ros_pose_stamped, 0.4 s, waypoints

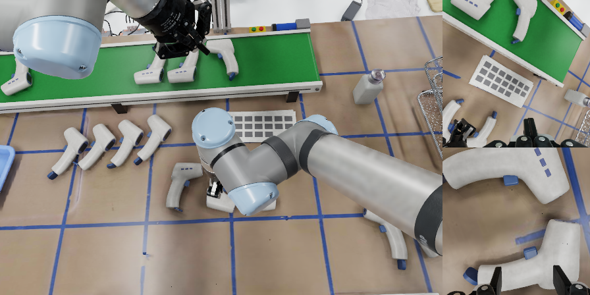R 410 18 66, 0 0 -100, -95 30 0, 57. L 580 33 387, 20 -41 -89, 45 -77 45, 1. Camera 178 -13 815, 40 4 -91, -3 -100 -5
right_pose: {position: {x: 0.4096, y: 0.0184, z: 0.0658}, orientation: {x: 0.593, y: -0.805, z: -0.003, w: 0.001}}
right_gripper: {position: 0.0567}
left_pose: {position: {x: 0.5797, y: 0.0325, z: 0.3870}, orientation: {x: 0.939, y: 0.250, z: 0.043, w: 0.230}}
left_gripper: {position: 0.0008}

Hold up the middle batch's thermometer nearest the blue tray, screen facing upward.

right_pose: {position: {x: 0.4056, y: 0.1012, z: 0.0561}, orientation: {x: 0.858, y: -0.514, z: -0.003, w: 0.000}}
right_gripper: {position: 0.0564}
left_pose: {position: {x: 0.5797, y: 0.0326, z: 0.3869}, orientation: {x: 0.940, y: 0.250, z: 0.043, w: 0.230}}
left_gripper: {position: 0.0002}
